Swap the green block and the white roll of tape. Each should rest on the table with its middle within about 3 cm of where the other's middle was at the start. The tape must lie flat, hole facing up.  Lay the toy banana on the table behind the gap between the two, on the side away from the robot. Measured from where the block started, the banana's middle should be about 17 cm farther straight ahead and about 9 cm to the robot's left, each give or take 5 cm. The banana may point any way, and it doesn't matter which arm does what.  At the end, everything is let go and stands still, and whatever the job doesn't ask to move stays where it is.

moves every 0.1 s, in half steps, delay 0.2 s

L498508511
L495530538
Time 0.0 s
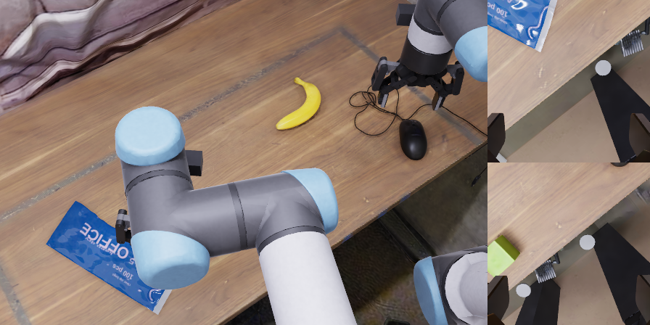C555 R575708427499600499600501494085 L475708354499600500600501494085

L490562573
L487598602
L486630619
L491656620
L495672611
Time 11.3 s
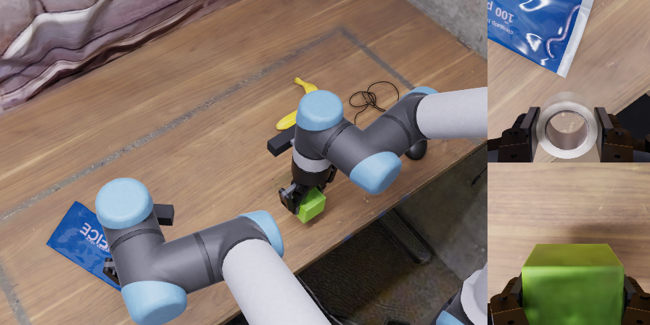C555 R525767413500600500579500561052 L461750358500600500600500494037

R282528396
R353526413
R434518452
R485510485
R502506498
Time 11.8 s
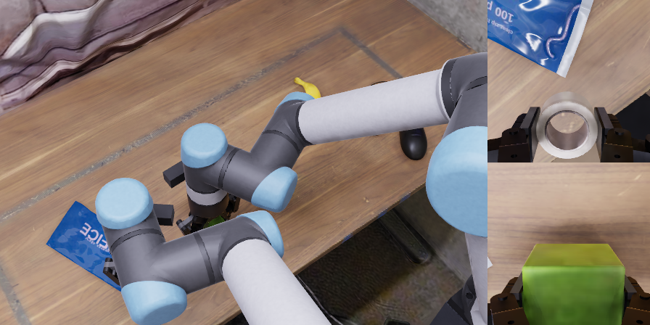C555 R483771396500600500579500561052 L461750358500600500600500494037

R502506498
R502506498
R502504498
hold
hold
R502508498
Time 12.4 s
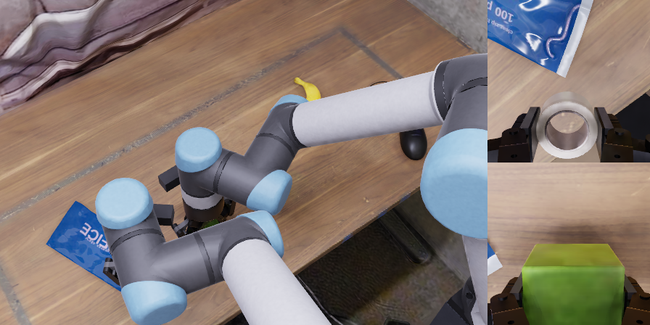C555 R483772396500600500579500561052 L461750358500600500600500494037

R502516498
R500526498
R500530498
R500524498
R502516498
R502510500
R502508500
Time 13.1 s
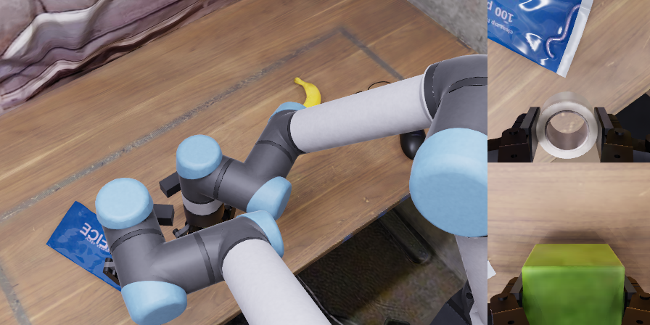C555 R483777396500600500579500561052 L461750358500600500600500494037

R502506500
R500502500500500500533
R500502500500500500533
R500498500500500500533
R500498500500500500527
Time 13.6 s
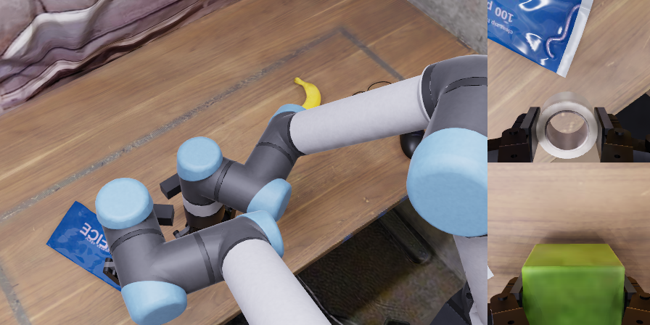C555 R483778396500600500579500561058 L461750358500600500600500494037

R500486500500500500515
R500474500
R500464500
R498466500
R496464501
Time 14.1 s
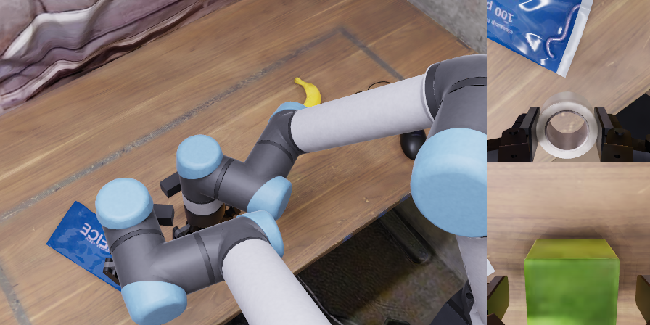C555 R484775396501600500579499561085 L461750358500600500600500494037

R496462501
R496460501
R496464501
R496476501
R496486501
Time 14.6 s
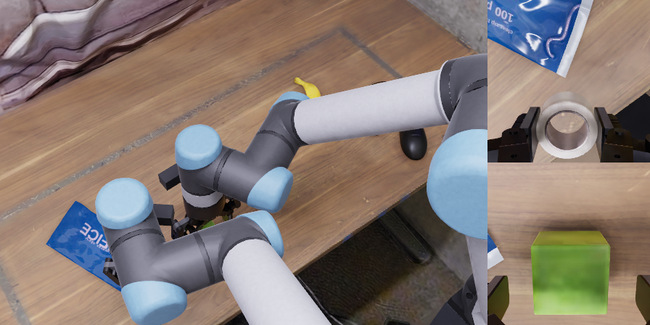C555 R484768395501600500579499561085 L461750358500600500600500494037

R496492501
R496492501
R498494500
hold
hold
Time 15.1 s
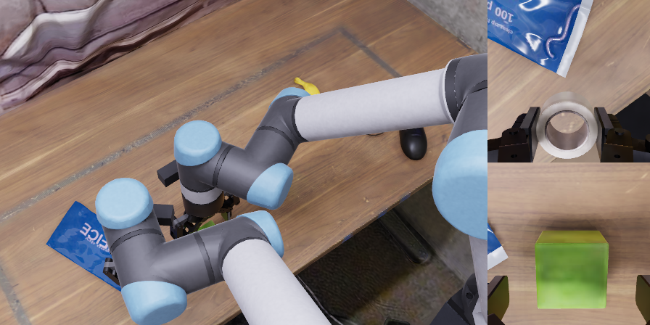C555 R483766396501600500579499561085 L461750358500600500600500494037

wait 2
R503500518500504500500
R514502562500520500500
R531504628500542500500
R555506689500564500500
R584508732500580500500
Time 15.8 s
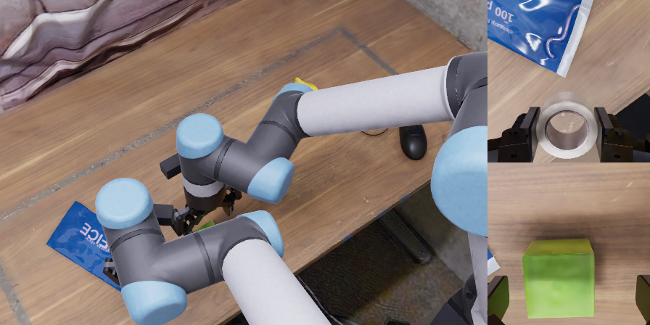C555 R485766405500600500585500552085 L461750358500600500600500494037

R616510752500590500500
R646510757500594500500
R665510743500594500500
R674510715498588500500
R667512675498576500500
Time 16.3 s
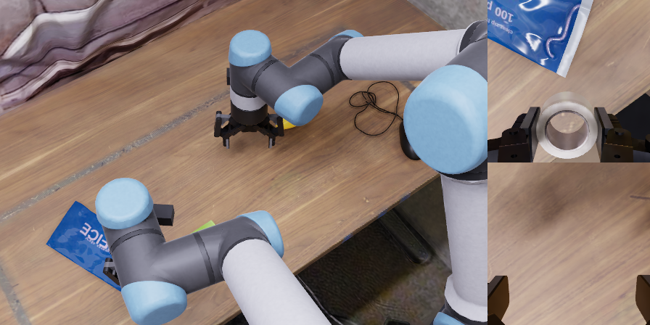C555 R508767454500600500600500494085 L461750358500600500600500494037

R641510629498560500500
R593510580500538500500
R543506534500518500500
R512506510
R504506501
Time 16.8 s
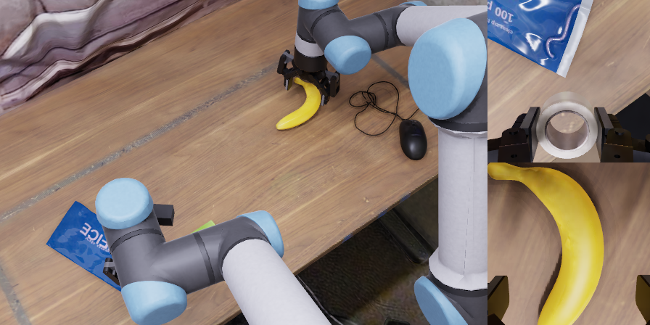C555 R538768487500600500585501447085 L461750358500600500600500494037

R504506501
R504506501
R504506501
R504506501
R504504501
R502504500
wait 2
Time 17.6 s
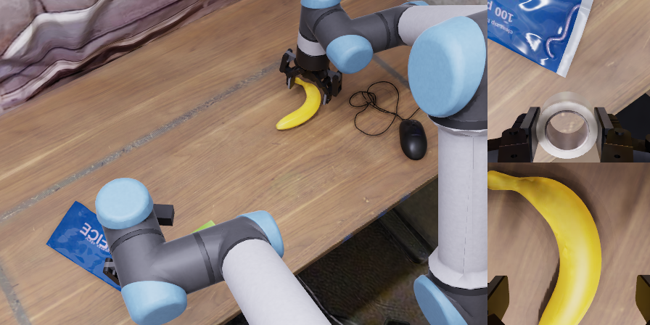C555 R539768487500600500585500447085 L461750358500600500600500494037

hold
R505514495500504498500
R507524493500508498500
R510532490500510500500
R508528490500510500500
R507530493500506500491
R502532498500502500491
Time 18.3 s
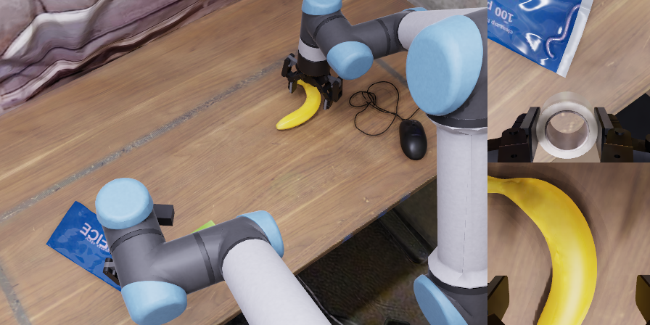C555 R540773486500600500582500442085 L461750358500600500600500494037

R500536498500500500491
R500534498
R502532498
R500520498
R500512498498500500491
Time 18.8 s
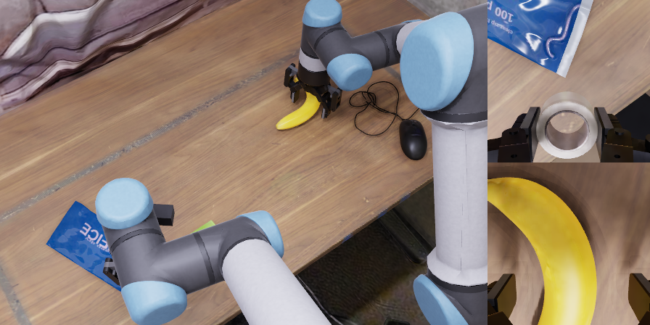C555 R541780486500600500581500441075 L461750358500600500600500494037

R500508498498500500491
R500504498500500500473
R500498500500500500481
R500494500500500500464
R498492500500500500478
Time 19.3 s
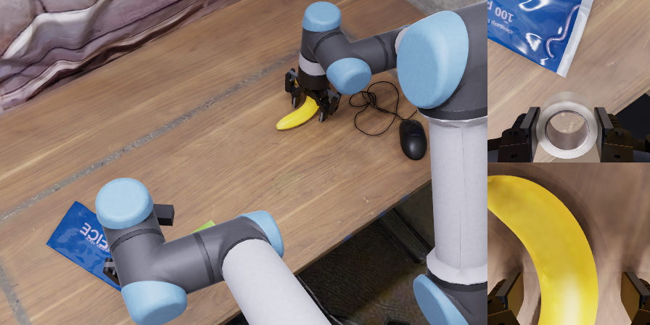C555 R541782485500600500581500441059 L461750358500600500600500494037

R498492500500500500460
R498490500500500500466
R498488500500498500468
R498488500500498500469
R498480500500500500469
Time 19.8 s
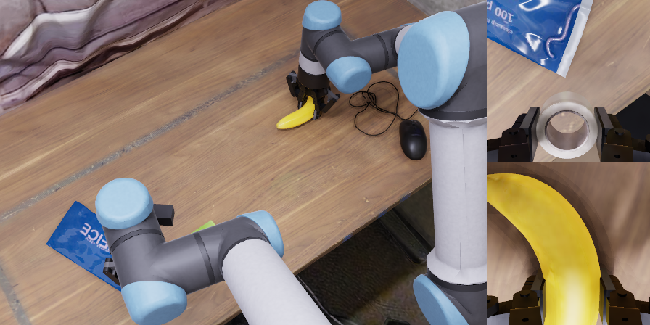C555 R541781485500600499581499441031 L461750358500600500600500494037

R498468502
R496460503
R496458503
R496460503
R498460502
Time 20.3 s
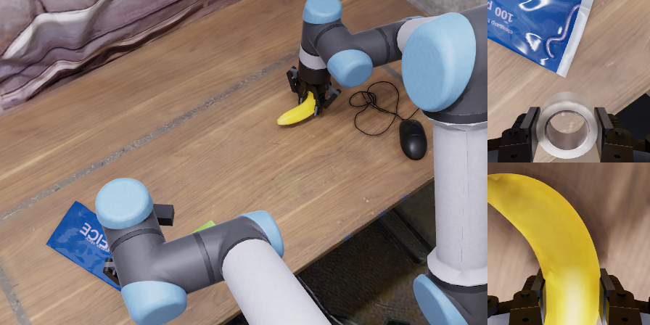C555 R541776485500600499581499441031 L461750358500600500600500494037

R498472502
R496484503
R496492503
R496492503
R498494502
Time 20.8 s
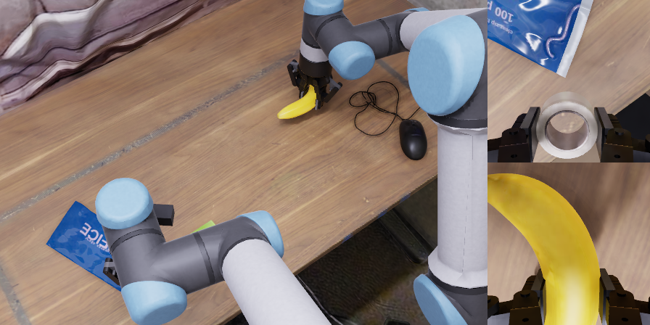C555 R541771485500600499581499441031 L461750358500600500600500494037

R498494502
R498494500
R498494500
R498494500
R498494500
R498494500
R498496500
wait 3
R476500480
R416504425
R348510348
R311516280
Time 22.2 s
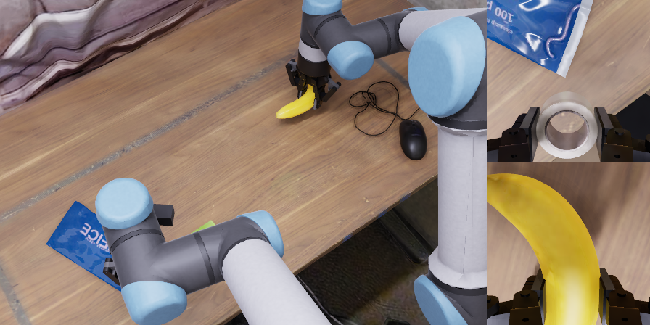C555 R536771481500600499581499441031 L461750358500600500600500494037

R376512343
R394512333
R413512336
R414512329
R464506419
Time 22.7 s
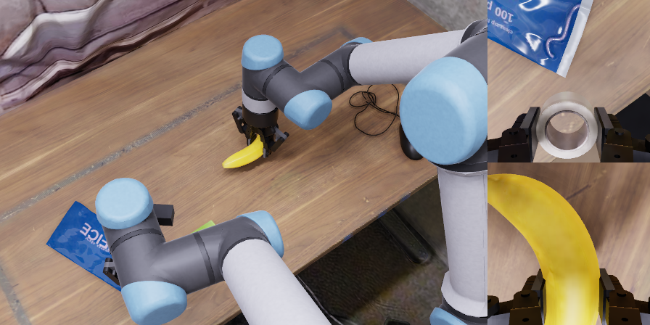C555 R504773440500600499581499441031 L461750358500600500600500494037

R494504479
R502502498
R502502500
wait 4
R502510500
R502516500
R502526500
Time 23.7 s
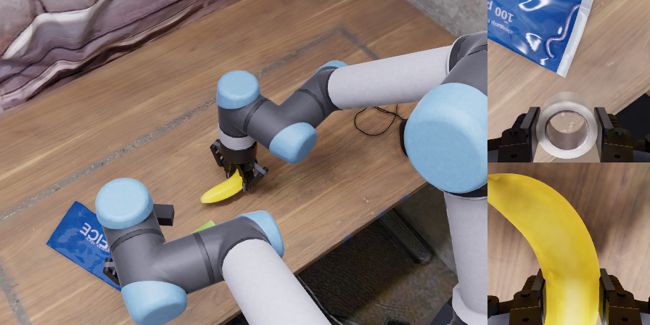C555 R499774430500600500581500441031 L461750358500600500600500494037

R502532500
R502528500
R502520500
R502514500
R504512499
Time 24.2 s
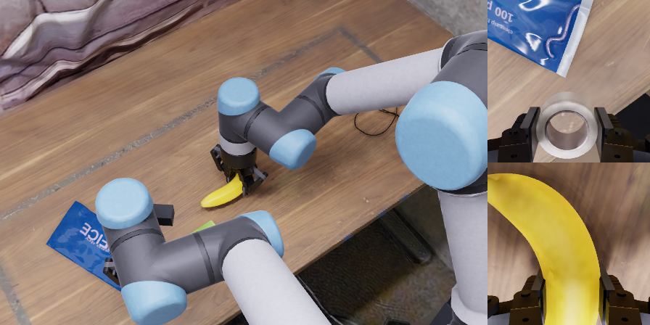C555 R499779430500600500581500441031 L461750358500600500600500494037

R504510499
R504508497500500500540
R502506500500500500540
R502504500500500500540
R502500500500500498540
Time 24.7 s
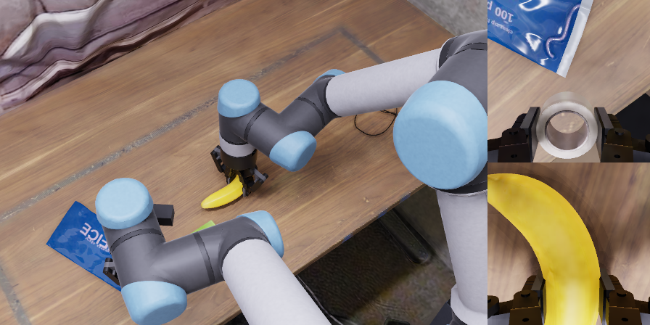C555 R499780430500600500581500441038 L461750358500600500600500494037

R502488500500500498535
R500476500500500500524
R498468500500500500512
R498472500
R500470500
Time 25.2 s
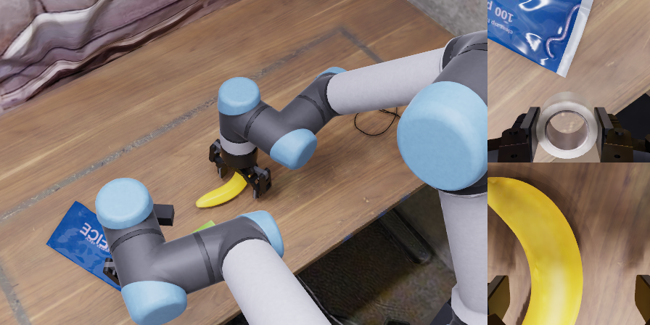C555 R499777430500600500581500441084 L461750358500600500600500494037

R500468500
R498464500
R496470503
R498482502
R498492500
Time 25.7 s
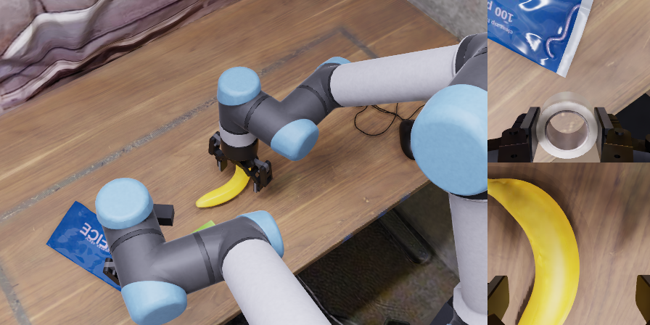C555 R499771430501600500581499441085 L461750358500600500600500494037

hold
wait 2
R514476522
R554418567
R610348615
R653306629
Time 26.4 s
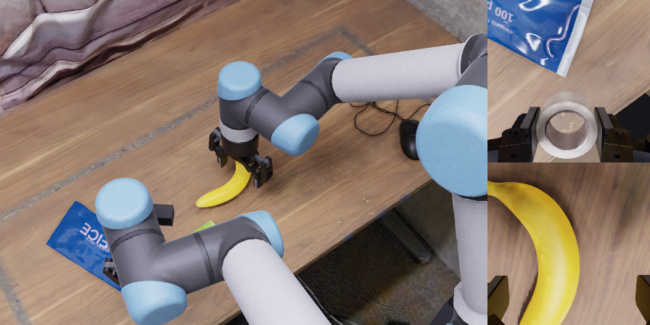C555 R502765434501600499581499441085 L461750358500600500600500494037

R663312607
R625366565
R563436529
R516484507
hold
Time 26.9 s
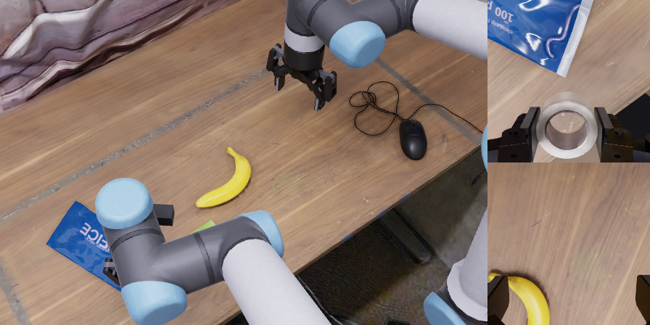C555 R531731454500600500581500441085 L461750358500600500600500494037

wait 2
L507502513
L526508548
L557518595
L594530639
L634542663
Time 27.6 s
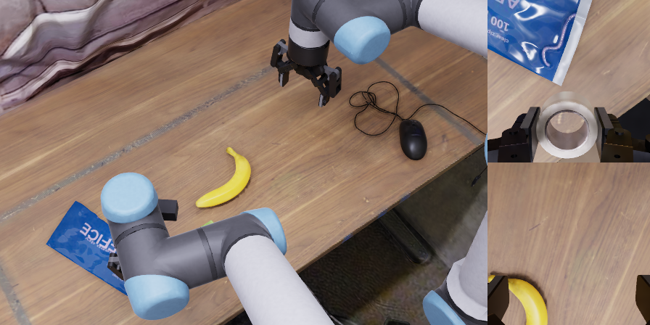C555 R531730454500600500581500441085 L465752366500600500600500494037

L670554673
L703562664
L723568642
L725568611
L707562578
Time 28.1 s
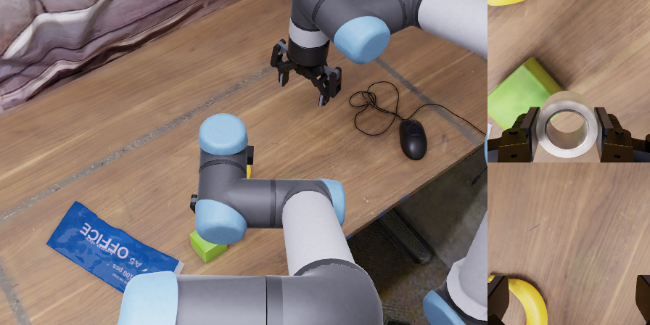C555 R531730454500600500581500441085 L504764402500600500600500494037

L668552549
L609534526
L549516511
L511502504
hold
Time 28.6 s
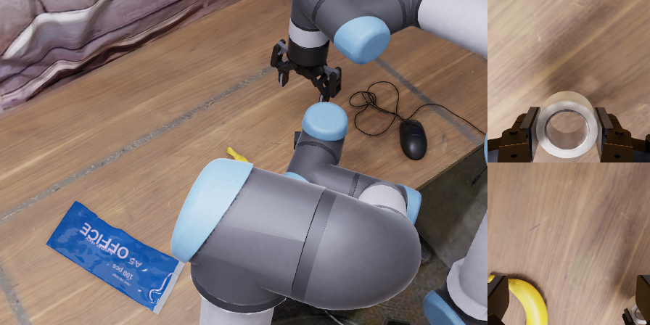C555 R531730454500600500581500441085 L538774413500600500600500494037

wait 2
L500508502
L500514500
L500524500
L500530498
L500526498
L500518498
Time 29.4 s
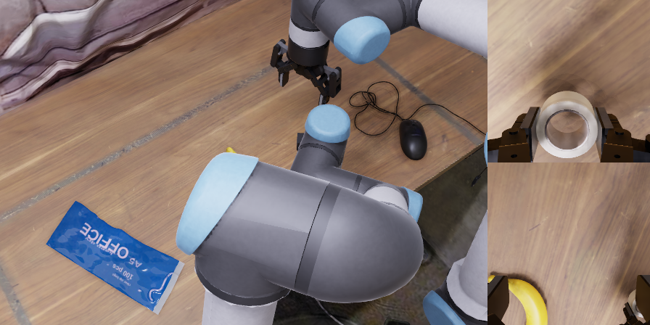C555 R531730454500600500581500441085 L538778414500600501600500494037

L499510496
L499510496
L499508496
L500504498498500500540
L500502498498500500540
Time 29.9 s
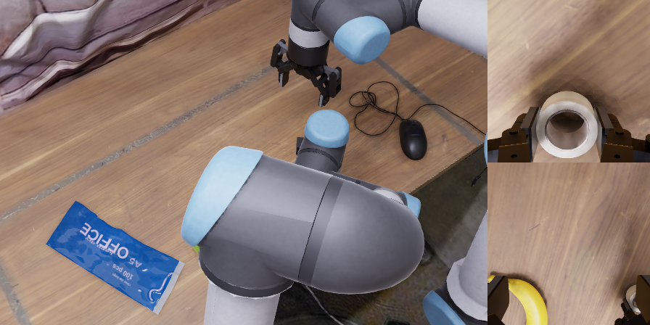C555 R531730454500600500581500441085 L538780414500600501600500494037

L500500498498500500540
L500500498500500500539
L500488498500500500527
L500476498500500500515
L500466498
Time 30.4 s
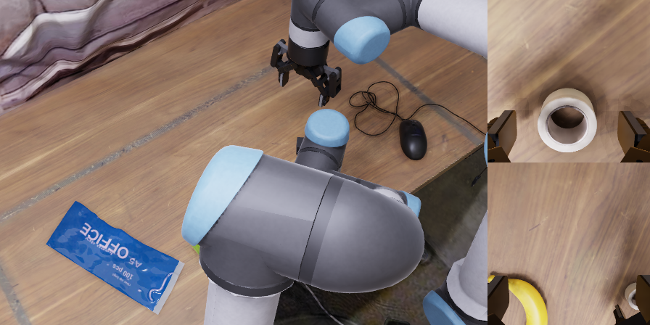C555 R531730454500600500581500441085 L538780413500600500600500494082

L500466500
L500464500
L500470500
L500468500
L500468500
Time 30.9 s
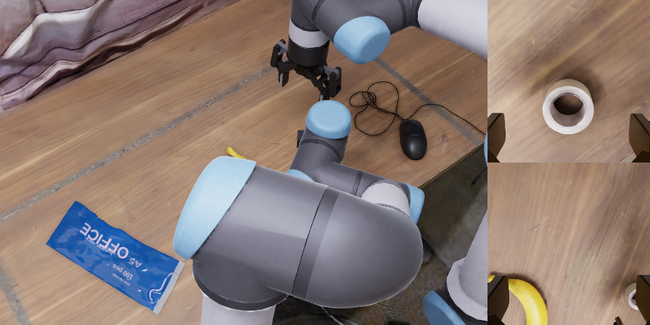C555 R531730454500600500581500441085 L538772413500600500600500494085

L500464502
L500464502
L500464502
L500468500
L500480500
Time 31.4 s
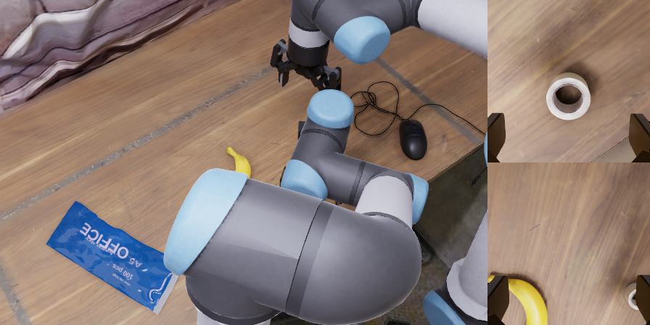C555 R531730454500600500581500441085 L538766413500600500600500494085

L500492500
hold
hold
hold
hold
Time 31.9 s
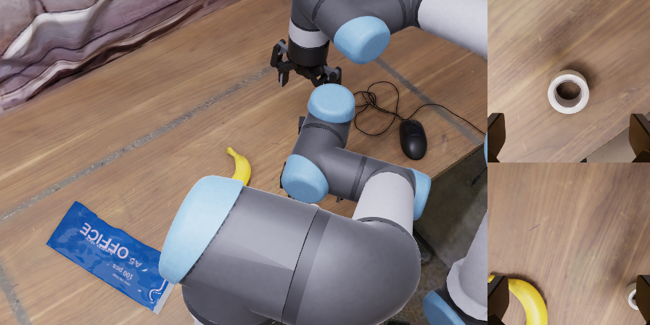C555 R531730454500600500581500441085 L538763413500600500600500494085

hold
hold
hold
hold
hold
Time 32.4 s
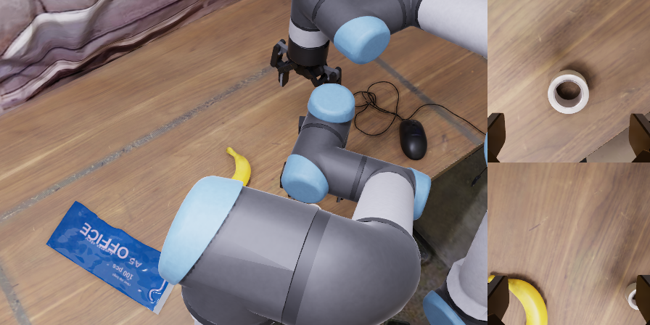C555 R531730454500600500581500441085 L538763413500600500600500494085

hold
hold
hold
hold
hold
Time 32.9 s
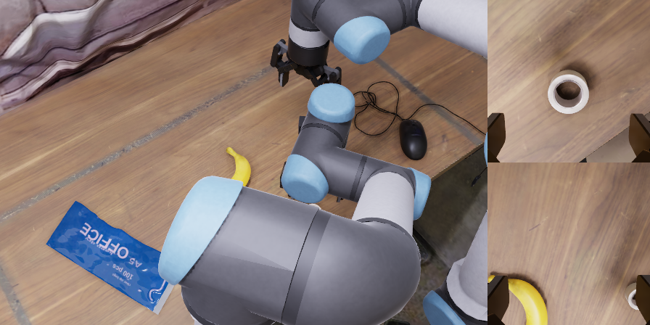C555 R531730454500600500581500441085 L538763413500600500600500494085

done
